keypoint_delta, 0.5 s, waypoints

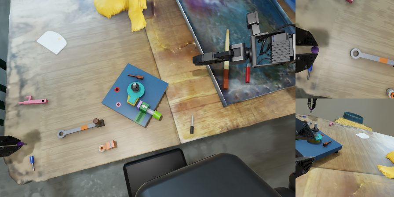R 187 538 329, -87 48 10, 49 82 31, 35. L -479 609 24, 22 97 12, 49 0 -87, 15. Camera 709, 0 95 32, 100 0 0

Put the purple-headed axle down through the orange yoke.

R501500500498497499502504502 L643509546477502478511502458
